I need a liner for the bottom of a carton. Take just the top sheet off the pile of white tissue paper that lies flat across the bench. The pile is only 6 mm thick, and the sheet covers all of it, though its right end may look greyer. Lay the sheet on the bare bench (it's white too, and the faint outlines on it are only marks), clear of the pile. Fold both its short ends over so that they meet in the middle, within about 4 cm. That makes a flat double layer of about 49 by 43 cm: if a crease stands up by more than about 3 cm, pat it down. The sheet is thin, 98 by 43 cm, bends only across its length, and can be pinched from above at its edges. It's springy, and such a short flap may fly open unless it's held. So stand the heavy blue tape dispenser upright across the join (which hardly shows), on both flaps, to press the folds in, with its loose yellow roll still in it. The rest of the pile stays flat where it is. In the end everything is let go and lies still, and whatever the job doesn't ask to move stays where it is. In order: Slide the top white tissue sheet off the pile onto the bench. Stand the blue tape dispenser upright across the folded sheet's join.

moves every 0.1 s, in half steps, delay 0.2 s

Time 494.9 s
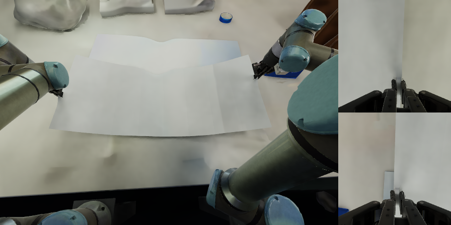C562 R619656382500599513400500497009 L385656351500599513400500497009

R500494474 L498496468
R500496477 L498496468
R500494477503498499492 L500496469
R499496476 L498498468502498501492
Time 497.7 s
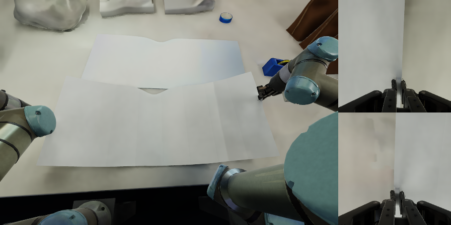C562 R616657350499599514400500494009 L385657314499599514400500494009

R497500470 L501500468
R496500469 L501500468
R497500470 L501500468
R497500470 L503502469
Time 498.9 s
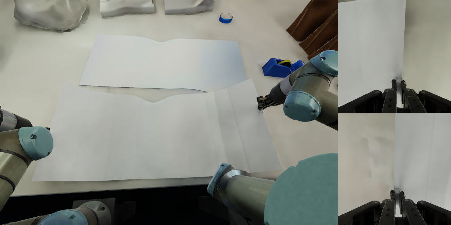C562 R612656338499599514400500494009 L388657302499599514400500494009

R491496492 L509496494
R491496492 L509496494
R491496495 L508496495
R493496496 L508498495
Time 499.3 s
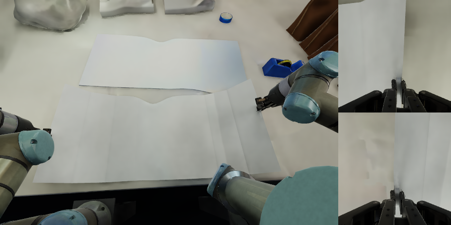C562 R610656336499599514400500494009 L390656300499599514400500494009

R493496496 L507498497
R493496496 L506498494
R495496497 L505496496
R495496497 L505496496501500498492
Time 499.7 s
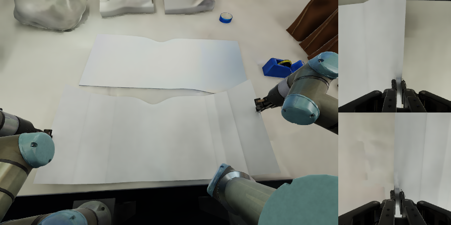C562 R609655335499599514400500494009 L391656300499599514400500494009

R495496497 L504498498
R495496497 L506498499
R497498498 L504498498
R497498498 L506496499
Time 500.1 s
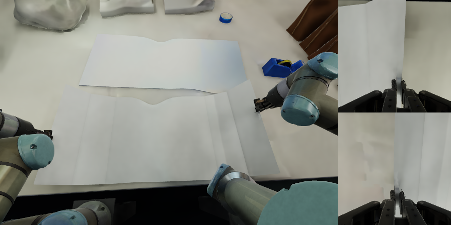C562 R608655334499599514400500494009 L392656299500599514400501494009

R495498497 L505498496
R495496497 L505498496
R495496497 L505498496
R497496498 L504496498
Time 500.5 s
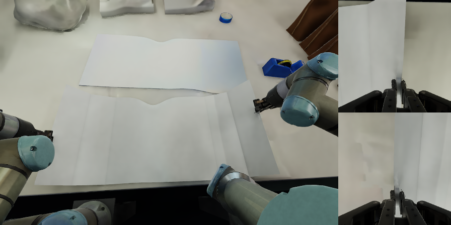C562 R607655334499599514400500494009 L393656298500599514400501494009

R497498498499500502492 L504498498
R497498498
hold
R501496503
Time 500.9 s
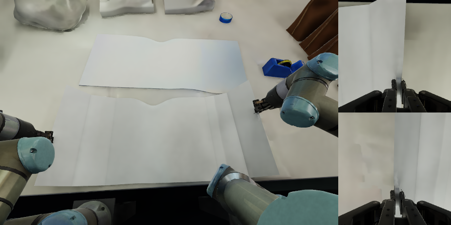C562 R606655333498599513400499494009 L393655298500599514400501494009

R501496503
R501496503
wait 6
R491494499 L510492499
R480486497 L521486501
R474480496501500503492 L528480501499500497492
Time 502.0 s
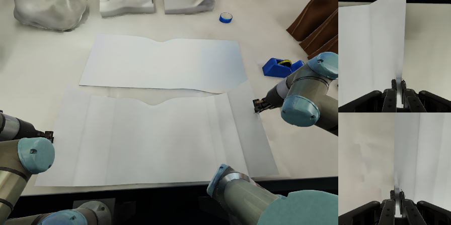C562 R606654333498599513400499494009 L394655298500599514400501494009

R474480496 L527478502
R473482498 L527478502
R473482498 L527480502502500497492
R474482496501500503492 L525480501
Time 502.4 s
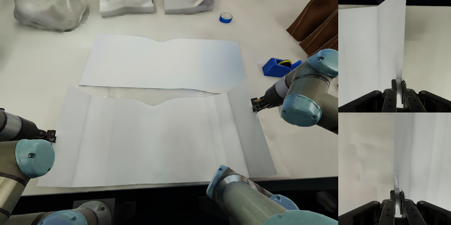C562 R601651333497599514400498494009 L399652298501599513400502494009

R474482496 L526480500
R473482498 L528480503
R471484498499500502492 L528482503499500497492
R473484498 L528482503
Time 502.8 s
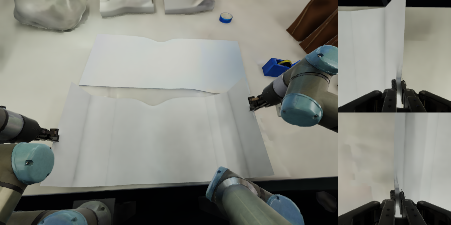C562 R596647332496599514400497494009 L404648298502599514400503494009

R472484497500500504492 L528482503500500496492
R472484499 L528482503
R471484498 L528482503
R471484498499500502492 L529482502501500498492
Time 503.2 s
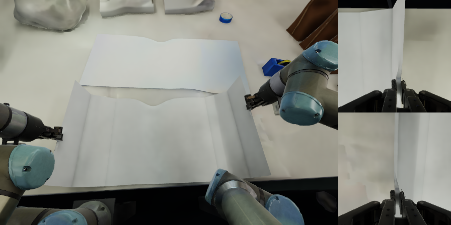C562 R591644332494599514400495494009 L409645298504599514400505494009

R473484498 L528482503500500496492
R472486499500500504492 L528484503
R471490498 L531486503
R469490497 L533488504
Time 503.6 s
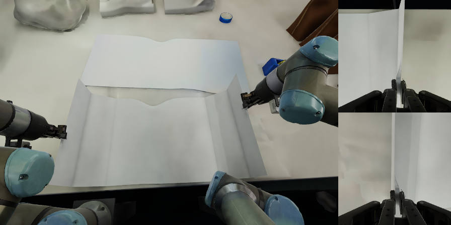C562 R586641331493599513400493494009 L414643298506599514400507494009

R469490497 L531488503501500498492
R469490497499500502492 L531488503
R469490497 L531488503500500496492
R469490497500500504492 L533486504
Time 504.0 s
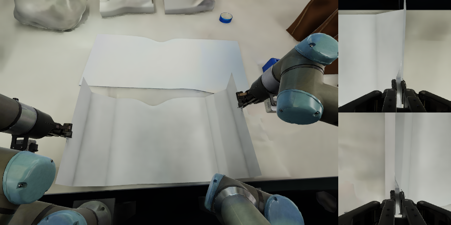C562 R580640331491599514401492494009 L419641299507599514401508494009

R471490498 L531486503
R471492498 L533490504502500497492
R468494499 L531492503
R469496497499500502492 L533494504
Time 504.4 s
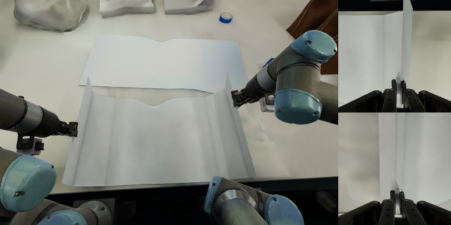C562 R574638331489598514401490494009 L425639299509599514401510494009

R469496497 L534496502499500497492
R469498497500500504492 L532496501
R466498498 L534494502
R468498499 L533494504501500498492
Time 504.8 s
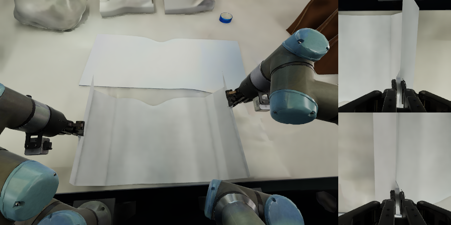C562 R568637330488598513401489494009 L431638299511598514401512494009

R468496499499500502492 L533494504500500496492
R469498500 L531496503
R468500499500500504492 L534500502
R467504496 L533500504
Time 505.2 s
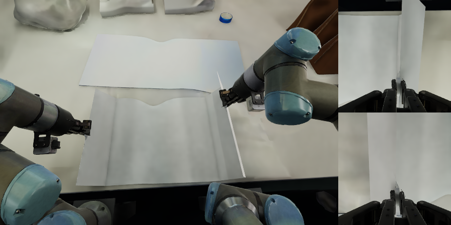C562 R562636330487598513401487494009 L437637300512598514401513494009

R469504497 L533502504501500498492
R467504496 L533502504500500496492
R468504499499500502492 L534502502
R468502499 L534502502
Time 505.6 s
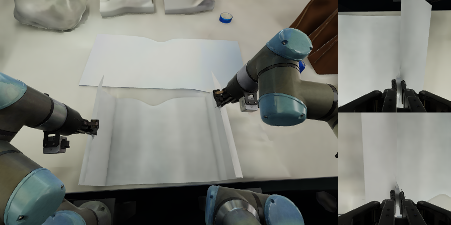C562 R556636330485598513401486494009 L443637300514598515401515494009

R468502499500500504492 L532502501501500498492
R468504499 L531504503
R468508499 L531506503500500496492
R469510497499500502492 L533508504
